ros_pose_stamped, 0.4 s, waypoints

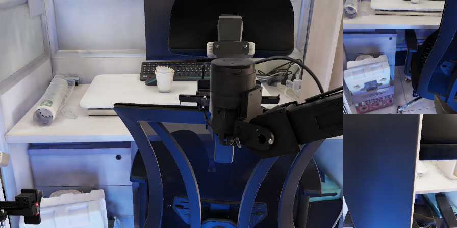R 348 -113 301, 100 -10 -2, -10 -100 2, 38. L 237 277 129, 96 -16 -22, -14 -99 10, 88. Camera -321 -18 510, 93 2 -37, 2 -100 0
right_pose: {position: {x: 0.3477, y: -0.1126, z: 0.3007}, orientation: {x: 0.712, y: -0.029, z: 0.701, w: 0.041}}
right_gripper: {position: 0.0375}
left_pose: {position: {x: 0.2374, y: 0.2770, z: 0.1289}, orientation: {x: 0.781, y: -0.023, z: 0.619, w: 0.081}}
left_gripper: {position: 0.0877}

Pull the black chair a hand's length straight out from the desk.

right_pose: {position: {x: 0.3055, y: -0.0995, z: 0.3034}, orientation: {x: 0.713, y: -0.015, z: 0.700, w: 0.031}}
right_gripper: {position: 0.0000}
